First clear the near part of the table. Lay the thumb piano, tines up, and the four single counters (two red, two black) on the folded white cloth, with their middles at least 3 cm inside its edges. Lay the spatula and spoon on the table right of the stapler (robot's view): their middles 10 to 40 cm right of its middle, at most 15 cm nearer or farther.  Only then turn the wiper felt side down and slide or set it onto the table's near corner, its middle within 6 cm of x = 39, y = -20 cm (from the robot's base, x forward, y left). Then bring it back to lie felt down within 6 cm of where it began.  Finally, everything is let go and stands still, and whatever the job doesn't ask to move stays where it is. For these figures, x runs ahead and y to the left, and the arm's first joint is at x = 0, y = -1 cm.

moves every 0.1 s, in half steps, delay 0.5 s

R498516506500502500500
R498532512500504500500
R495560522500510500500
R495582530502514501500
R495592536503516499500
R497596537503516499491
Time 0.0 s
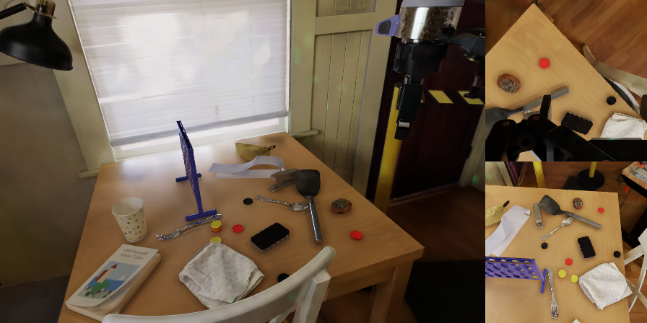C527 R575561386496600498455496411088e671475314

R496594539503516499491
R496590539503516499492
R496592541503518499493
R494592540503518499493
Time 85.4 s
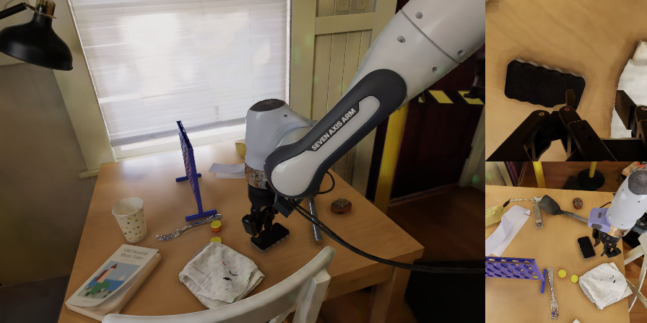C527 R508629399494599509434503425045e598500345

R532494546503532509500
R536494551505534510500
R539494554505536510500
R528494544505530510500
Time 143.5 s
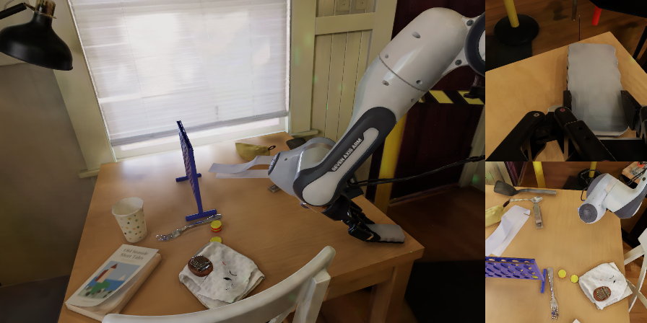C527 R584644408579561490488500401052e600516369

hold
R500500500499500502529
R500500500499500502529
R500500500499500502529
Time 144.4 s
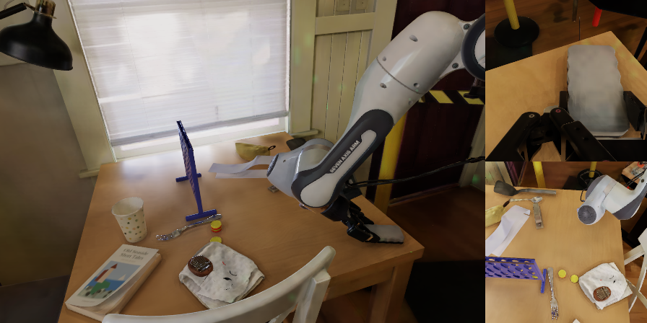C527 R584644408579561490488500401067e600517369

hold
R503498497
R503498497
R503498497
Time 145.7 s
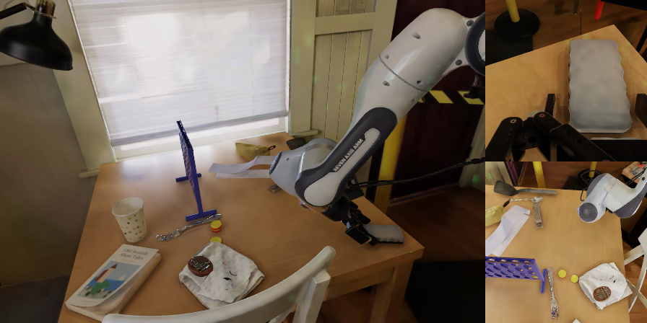C527 R583645409574567491488500401080e603513368

R511498478501498538500
R507498477499498529500
R500494481498498518500
R492494485496498511500
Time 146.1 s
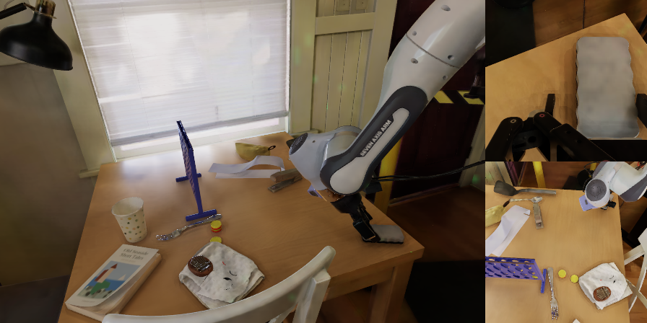C527 R585645411557582494488502401080e612502367

R489494488496498505500
R488494492
R487496494
R489496496
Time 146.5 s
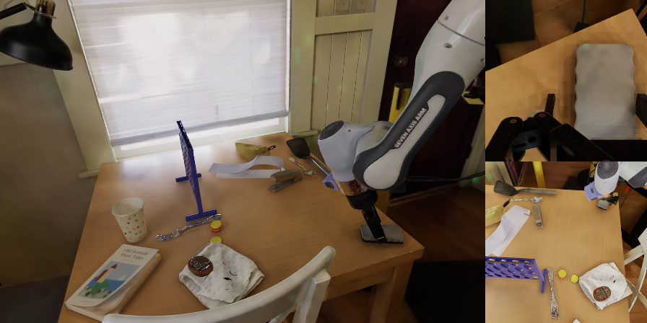C527 R588646409542591496488502401080e619495364

R490496497
R494496500
R497498503
hold
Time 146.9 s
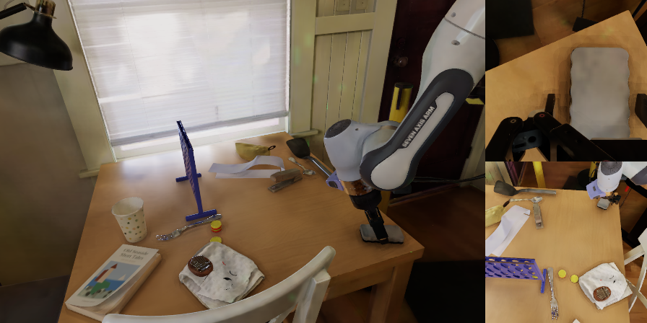C527 R588645408541591496488501401080e620494363

hold
hold
hold
hold
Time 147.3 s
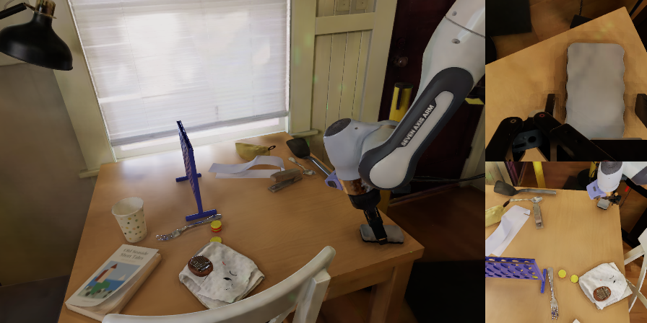C527 R587645407540591495489500401080e620494363

hold
hold
hold
R501502498500502500460
R500502500500502500460
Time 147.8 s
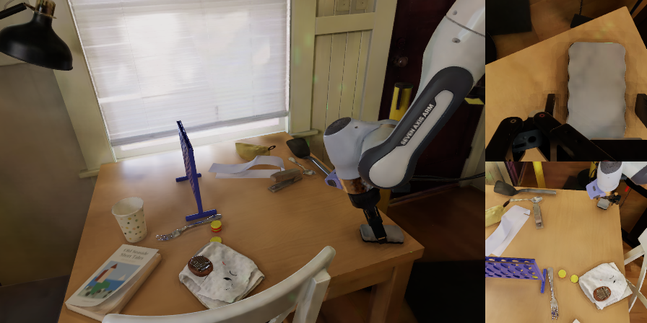C527 R587645408540592495489500401080e621494363

R500502500500500500460
R500502500500500500460
R500502500500500500460
R500504500500500500460
R500504500500500500460
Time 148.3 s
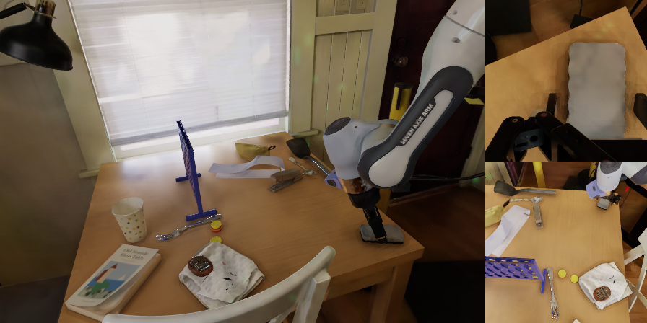C527 R587645408540592495488500401064e621494363

R500504500500500500460
R500504500500500500460
hold
hold
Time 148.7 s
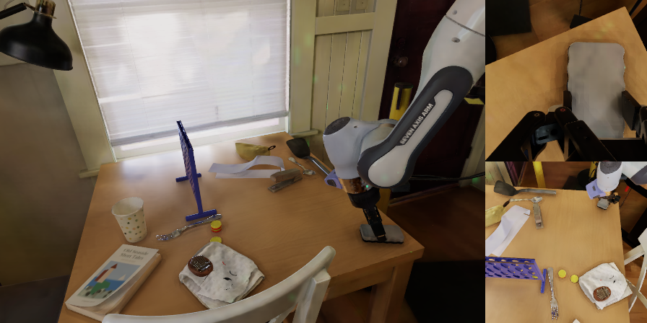C527 R587644408540591495488500401052e621494363

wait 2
R498486499
R494470500
R464462501500492500490
R437454501500484500490
R418450501500476500490
R405458502500472500490
R401468502501472498490
R402480505501472498490
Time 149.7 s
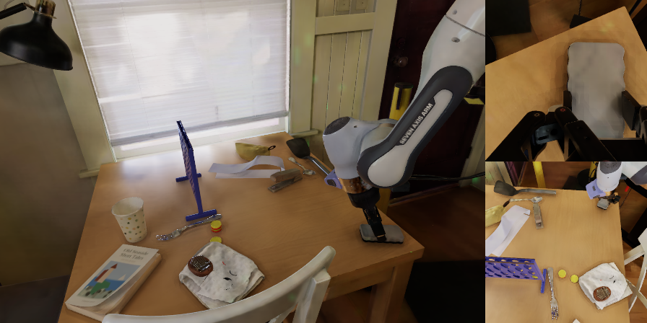C527 R585643408540592495490499401052e620494363

R403490509501470498490
R404496512501470496490
R403496515503468497490
R402496519503468497490
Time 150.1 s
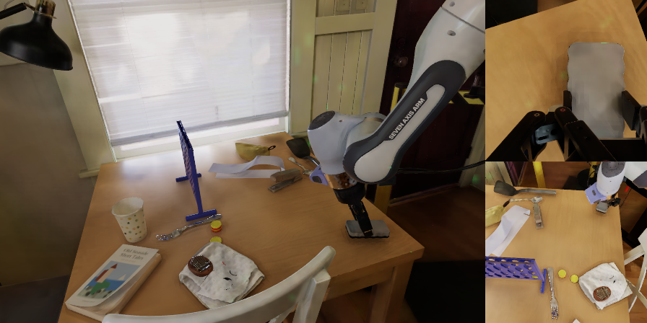C527 R571638408539592500503499400052e617495362

R399494521503466497490
R399492521506466495490
R399492522506468495490
R397492520506468495490
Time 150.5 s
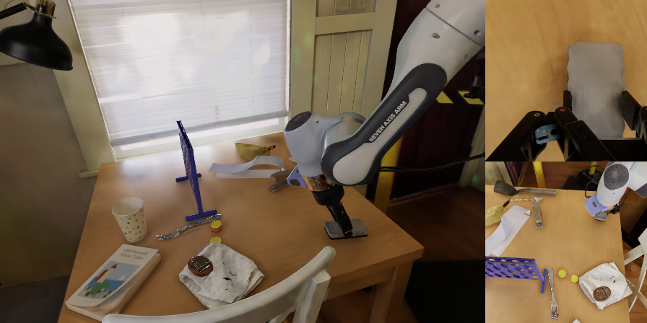C527 R558638407539592504515498401052e611498361

R397492520505468497490
R397496522505468497490
R397498522505468497490
R401498521505468497490
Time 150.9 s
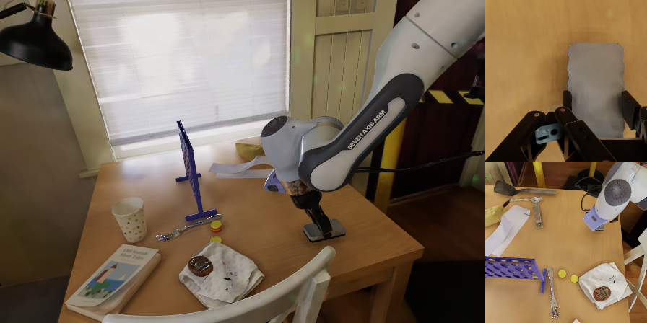C527 R543638407537592510529498404052e605504362

R424496520505476497490
R433502519507480498490
R443504520507482498490
R448506519507482498490
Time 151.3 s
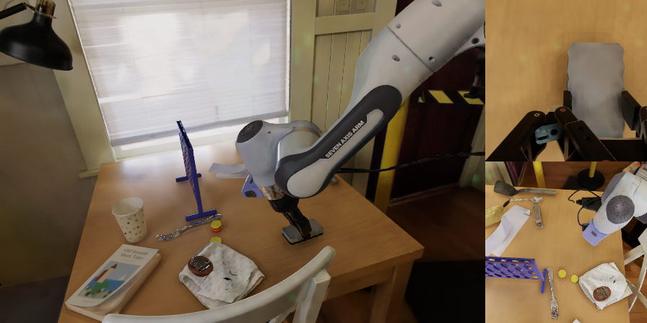C527 R529639408535592515543498410052e598511362

R452504518505484497490
R459500516507486498490
R465496516507488498490
R474496515507490498490
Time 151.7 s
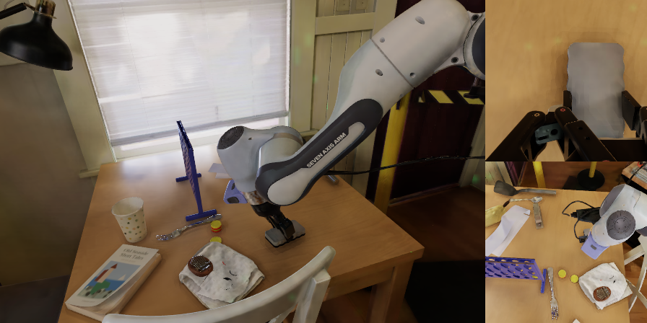C527 R519640408534592518552498415052e593518361

R483498515507492498490
R487502515507494498490
R489504513507494498490
R489506513507494498490
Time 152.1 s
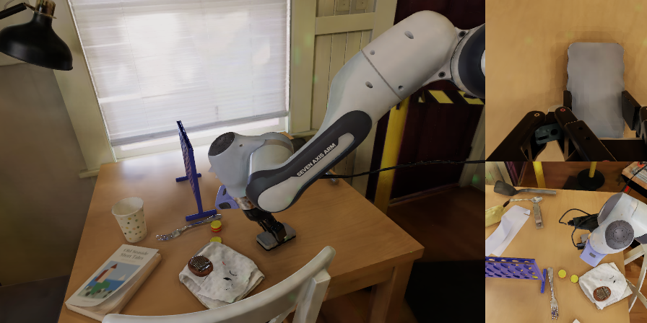C527 R513643409532593520557498418052e590523361

R489506513507494498490
R489504513507494498490
R491504514506496500490
R492504512506496500490
